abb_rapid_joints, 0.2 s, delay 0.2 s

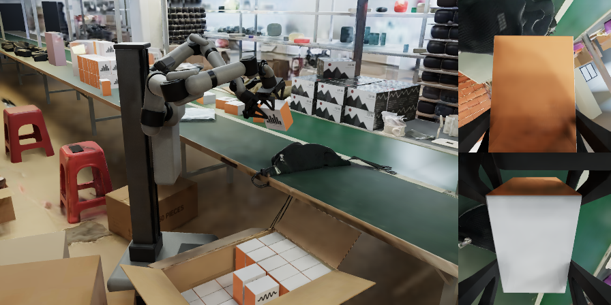R joints -83 59 -49 -104 6 -20 -75, 469 -88 723, 30 34 -89, 47 76 45, 61. L joints -125 37 -100 -115 -70 -13 -33, 444 -44 676, 85 -25 -47, 47 76 45, 62. Camera 455 -1688 1092, -10 93 -34, 99 11 0
T_ROB_R: MoveAbsJ [-82.7,59.2,-48.6,-103.6,5.6,-20.4,-75.3], vmax, fine, tool0;
T_ROB_R: g_MoveTo 61.3;
T_ROB_L: MoveAbsJ [-125.4,36.9,-99.8,-115.4,-69.8,-13.1,-33.3], vmax, fine, tool0;
T_ROB_L: g_MoveTo 61.6;

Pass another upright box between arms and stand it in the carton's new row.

T_ROB_R: MoveAbsJ [-82.5,59.4,-48.9,-103.7,5.3,-20.4,-74.8], vmax, fine, tool0;
T_ROB_R: g_MoveTo 21.0;
T_ROB_L: MoveAbsJ [-125.5,36.9,-99.5,-115.5,-70.0,-13.2,-32.9], vmax, fine, tool0;
T_ROB_L: g_MoveTo 76.8;
